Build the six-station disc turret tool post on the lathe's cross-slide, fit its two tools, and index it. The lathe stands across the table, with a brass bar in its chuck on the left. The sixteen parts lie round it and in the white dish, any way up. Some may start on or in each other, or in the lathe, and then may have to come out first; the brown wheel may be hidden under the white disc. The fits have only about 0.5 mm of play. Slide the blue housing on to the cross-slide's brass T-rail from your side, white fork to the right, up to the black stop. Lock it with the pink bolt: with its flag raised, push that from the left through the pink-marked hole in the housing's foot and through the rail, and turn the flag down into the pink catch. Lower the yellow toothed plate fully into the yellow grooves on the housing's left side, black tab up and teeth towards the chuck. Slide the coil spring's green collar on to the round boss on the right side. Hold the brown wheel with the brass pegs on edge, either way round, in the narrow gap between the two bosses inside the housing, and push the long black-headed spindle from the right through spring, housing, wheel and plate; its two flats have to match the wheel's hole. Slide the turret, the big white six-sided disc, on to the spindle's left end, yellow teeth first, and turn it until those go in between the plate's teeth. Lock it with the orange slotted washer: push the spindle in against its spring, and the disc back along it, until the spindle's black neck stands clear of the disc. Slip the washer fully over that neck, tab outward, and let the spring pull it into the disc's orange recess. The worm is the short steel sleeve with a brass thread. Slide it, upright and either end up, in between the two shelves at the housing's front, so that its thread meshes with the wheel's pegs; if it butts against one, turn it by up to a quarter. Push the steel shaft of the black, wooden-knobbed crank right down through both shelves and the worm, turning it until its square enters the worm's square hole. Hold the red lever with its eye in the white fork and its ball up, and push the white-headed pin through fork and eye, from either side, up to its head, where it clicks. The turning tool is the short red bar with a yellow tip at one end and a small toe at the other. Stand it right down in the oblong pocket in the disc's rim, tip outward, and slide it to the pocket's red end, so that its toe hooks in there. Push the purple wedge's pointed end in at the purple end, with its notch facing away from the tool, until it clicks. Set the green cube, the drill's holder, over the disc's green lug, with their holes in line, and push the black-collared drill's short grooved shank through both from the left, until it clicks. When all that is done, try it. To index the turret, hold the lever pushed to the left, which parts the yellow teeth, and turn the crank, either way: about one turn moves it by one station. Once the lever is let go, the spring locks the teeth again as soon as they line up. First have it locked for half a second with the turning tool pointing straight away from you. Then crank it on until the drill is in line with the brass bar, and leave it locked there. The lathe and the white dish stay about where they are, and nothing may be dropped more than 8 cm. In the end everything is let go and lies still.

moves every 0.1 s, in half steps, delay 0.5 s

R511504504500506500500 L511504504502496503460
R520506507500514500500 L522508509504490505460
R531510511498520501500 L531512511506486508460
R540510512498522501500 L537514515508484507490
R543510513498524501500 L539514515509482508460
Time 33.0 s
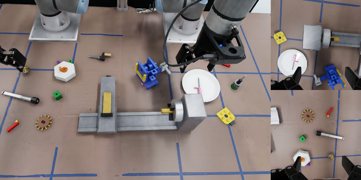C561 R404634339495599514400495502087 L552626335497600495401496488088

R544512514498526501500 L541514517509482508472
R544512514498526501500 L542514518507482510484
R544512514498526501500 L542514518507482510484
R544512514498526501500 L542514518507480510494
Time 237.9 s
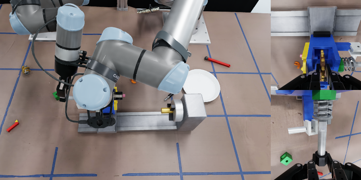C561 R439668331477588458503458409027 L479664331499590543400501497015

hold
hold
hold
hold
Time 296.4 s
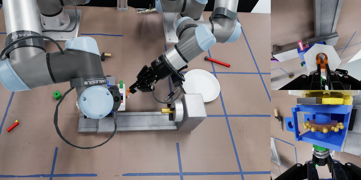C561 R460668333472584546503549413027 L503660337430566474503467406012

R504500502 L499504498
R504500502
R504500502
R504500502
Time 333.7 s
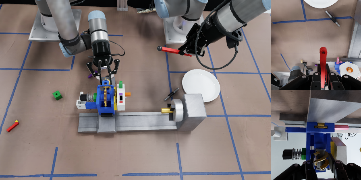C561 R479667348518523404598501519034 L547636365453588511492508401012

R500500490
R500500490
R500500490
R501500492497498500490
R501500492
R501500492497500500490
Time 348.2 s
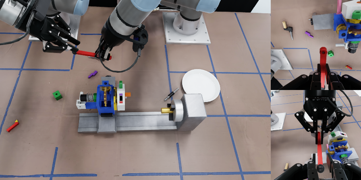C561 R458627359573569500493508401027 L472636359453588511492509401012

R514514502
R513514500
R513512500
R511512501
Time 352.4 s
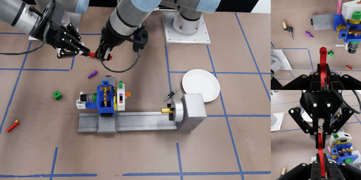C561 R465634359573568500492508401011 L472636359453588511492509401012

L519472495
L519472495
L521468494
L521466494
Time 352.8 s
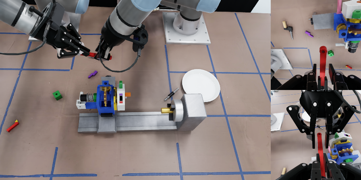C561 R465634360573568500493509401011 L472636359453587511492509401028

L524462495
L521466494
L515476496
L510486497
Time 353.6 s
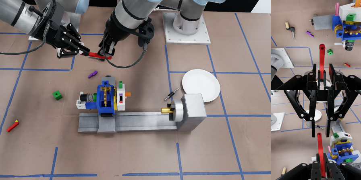C561 R465634360573568500493508401011 L476628358453587511492509401028

hold
hold
hold
hold
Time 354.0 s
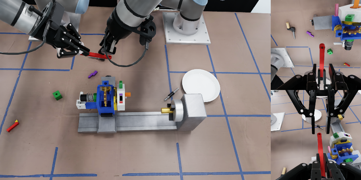C561 R465633360573568500493508401011 L477627358453587511492509401028

R499502496490490490490
R498504491483480481490
R496506488472472471490
R495508486468466464490
R495508486465462461490
R492508486464460460490
R492506483464460460490
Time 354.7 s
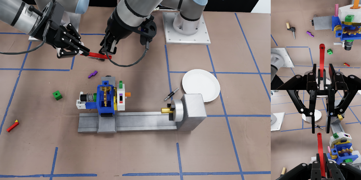C561 R465633359574567500495506400011 L477627358453587511492509401028

R491506485461460459490
R491506485461460459490
R491506485461460459490
R491506485463460458490
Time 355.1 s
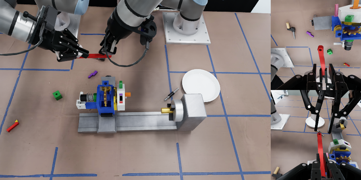C561 R464634358583556504510493401011 L477627358453587511492509401028

R491506485463460458490
R491506485463460458490
R491506485463460458490
R491506485463460458490
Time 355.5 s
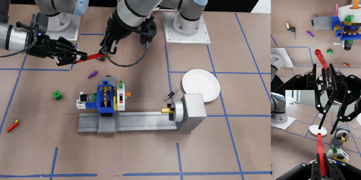C561 R463635356590542512524474406011 L477627358453587511492509401028

R492506486463460458490
R492506486463460458490
R490508487461460459490
R490508487461460459490
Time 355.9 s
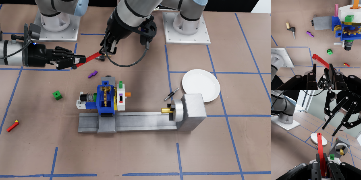C561 R462636354593529522533455417011 L477627358453587511492509401028

R490508487461460459490
R490508487463458458490
R490508487463458458490
R490508487464458460490
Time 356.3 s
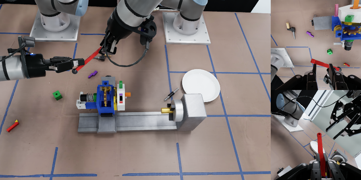C561 R461637352592518534537437432011 L477627358453587511492509401028

R490508487464458460490
R489508489464458460490
R489510489463458458490
R487510487463460458490
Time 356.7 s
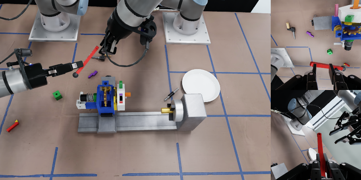C561 R460638351588509547535421450011 L477627358453587511492509401028

R487510487463460458490
R489510486463460458490
R489510486464458460490
R489510486464458460490
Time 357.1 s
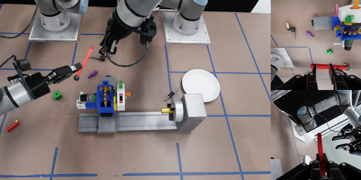C561 R458639349579504561528409469011 L477627358453587511492509401028

R487510487464458460490
R487510487464458460490
R487512487463458458490
R489512486463458458490
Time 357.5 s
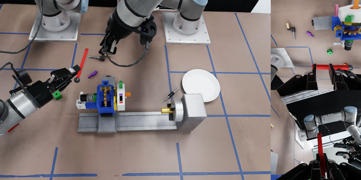C561 R457640347568502573515402488011 L477627358453587511492509401028

R489512486463458458490
R489512486463458458490
R488512484462458461490
R488512484462458461490
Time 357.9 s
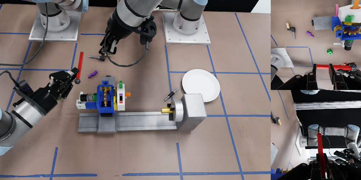C561 R455641346555504584499400505011 L477627358453587511492509401028

R488512484462458461490
R488512484464458460490
R488514484464458460490
R488514484464458460490
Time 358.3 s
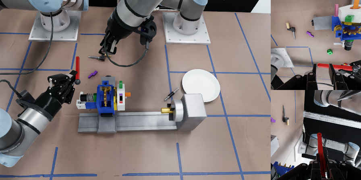C561 R454642344540510591480404519011 L477627358453587511492509401028

R488514484463458458490
R489512483465462461490 L495512496494508495500
R491512485468464464490 L488522494487518490500
R492508486471468469490 L485528494483524485500
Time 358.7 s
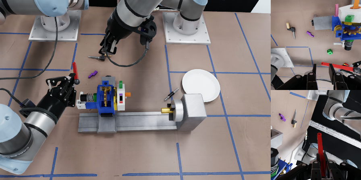C561 R452644342527519594461413529011 L477627358453587511492509401028

R493504488472470471490 L481532492479528483500
R491504489472470471490 L480536490478532481500
R491504489474472472490 L480534490478530481500
R491506489474472472490 L480536490475532481500
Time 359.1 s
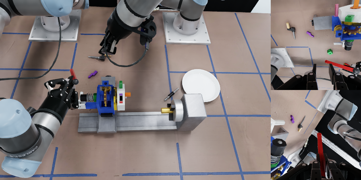C561 R451646340515530594442426533011 L477628358454588511491508401028

R491506489474472472490 L479538489475532481500
R494506489475472474490 L480536490475532481500
R494506489475472474490 L479536489475532481500
R494506489474472472490 L477538490475534481500
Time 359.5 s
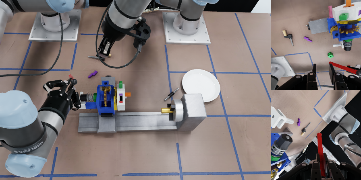C561 R450647338507539592429438533011 L475632357462592509479501402028

R494504489475472474490 L479536489478532481500
R493504490474472472490 L479536489477534480500
R491504489474472472490 L479536489477534480500
R493504490475472474490 L480534490477532480500
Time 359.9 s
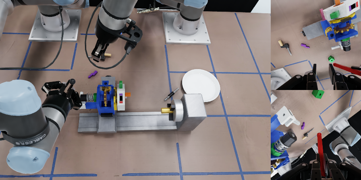C561 R449648337502549587419450530011 L472637356470595504466493406028

R493506488475472474490 L477536490475532481500
R493506488474472472490 L477536490475532481500
R494506489475472474490 L479536489477532483500
R494506489475472474490 L480538490477532480500
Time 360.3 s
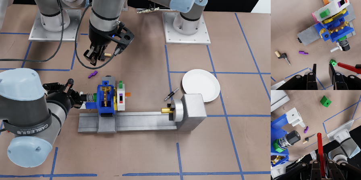C561 R448649336499558582411462525011 L470641355478598499453488413028

R494506489474472472490 L480540490477534480500
R494506489475472474490 L480538490477532480500
R499508488475472474490 L478538491477532480500
R501510489474472472490 L478538491477534480500
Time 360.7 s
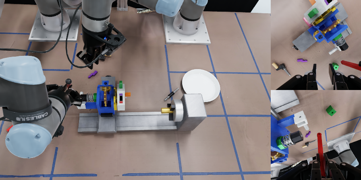C561 R448650334497567575405475518011 L467646354485598491440484421028

R504510489475474474490 L478536491477532480500
R514514492480480480490 L480536490478530481500
R525516496487486487490 L481534492478530481500
R532520498491490492490 L481534492478530481500
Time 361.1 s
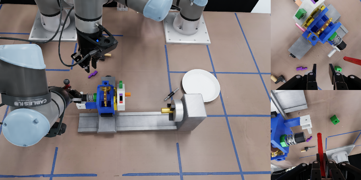C561 R447651332496575567401488508011 L464650352491598484429482432028

R531518501496494495490 L485528494482524486500
R524512502 L482530493481526485500
R516508501 L481532492479528483500
R508504501 L481534492479528483500
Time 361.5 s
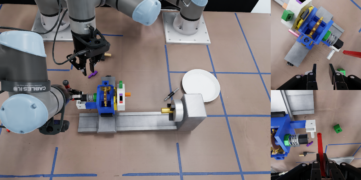C561 R448652331498581559400498499011 L462655351496597475419483444028

R504504502 L481534492479530483500
R503504500 L481534492479528483500
R501502502 L481532492481528485500
L484528492483524485500
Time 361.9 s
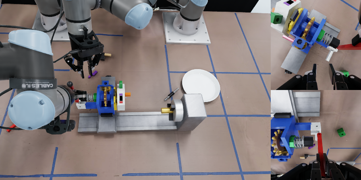C561 R451654331498582557400499497011 L460658351499595468412484455028

L485526494483522485500
L486522495485520487500
L488522494486518488500
L489520496487518490500
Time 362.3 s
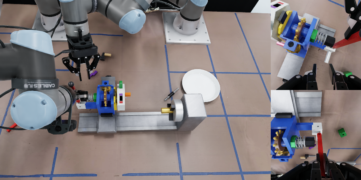C561 R452654331498582557400500497011 L457662349501591460406487467028

L489518496490516490500
L492516496491514492500
L493514498492512493500
L493512498492510493500
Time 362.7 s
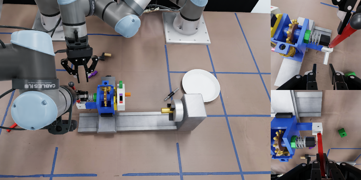C561 R452654331498582557400500497011 L455665349503588453403491477028

L493512498492510493500
L495510496492508493500
L495510496494508495500
L496508498494508495500
